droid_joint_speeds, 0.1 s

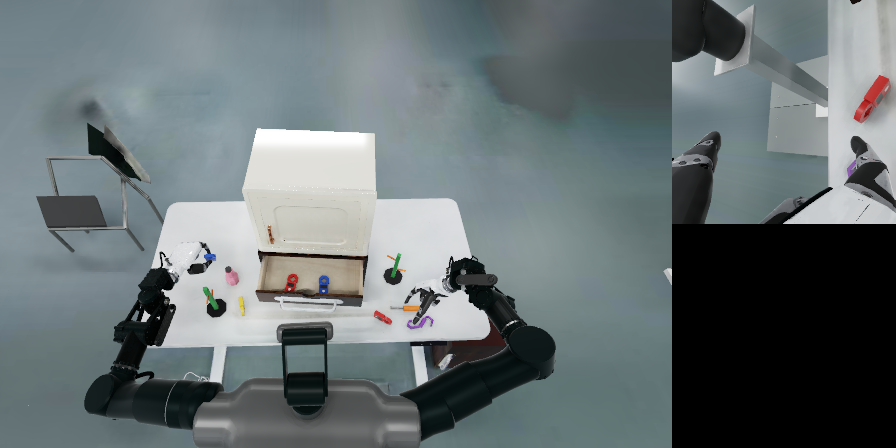R joints 84 -65 -9 84 -35 49 -18, 318 -279 161, -56 47 -68, 80 9 -60, 96, tips 11 83 201, 10 202 207, -5 121 139, -23 127 137, -41 133 146. L joints -12 48 -80 -90 102 -17 3, 465 352 191, 35 -44 -83, 93 9 35, 13, tips 4 115 198, 6 159 202, 14 120 137, 31 123 129, 49 129 136. Camera -140 -47 1267, 57 0 -82, 2 -100 1

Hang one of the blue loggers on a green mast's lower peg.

[0.00, 0.00, 0.00, 0.00, 0.00, 0.00, 0.00, 0.00, 0.000, 0.000, 0.000, 0.000, 0.000, 0.000, 0.000, 0.000, 0.000, 0.000, 0.000, 0.000, 0.000, 0.000, 0.000, -0.17, -0.45, 0.74, 0.93, 0.81, 0.57, -0.10, 1.00, 0.000, 0.000, 0.000, 0.000, 0.000, 0.000, 0.000, 0.000, 0.000, 0.000, 0.000, 0.000, 0.000, 0.000, 0.000]
